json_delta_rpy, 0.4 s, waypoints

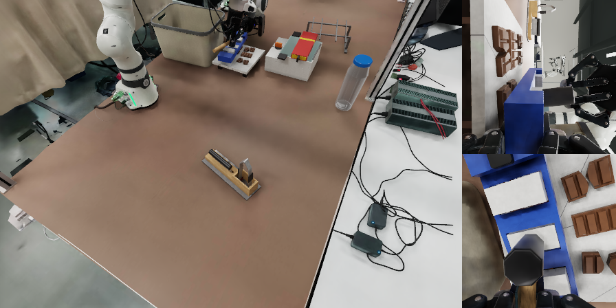R 234 -70 135, -19 -14 -97, 97 -14 -17, 19. L 225 63 98, 10 -99 -3, 1 -3 100, 33. Camera 862 -1147 851, -31 50 -81, 88 48 -3

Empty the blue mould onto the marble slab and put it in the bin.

{"right": {"position": {"x": 2.0, "y": -34.0, "z": 31.9}, "rotation": {"roll": 1.0, "pitch": 1.1, "yaw": 0.7}, "grip": 0.00}, "left": {"position": {"x": 0.6, "y": -1.1, "z": 1.2}, "rotation": {"roll": -0.3, "pitch": -0.1, "yaw": 0.1}, "grip": 0.01}}
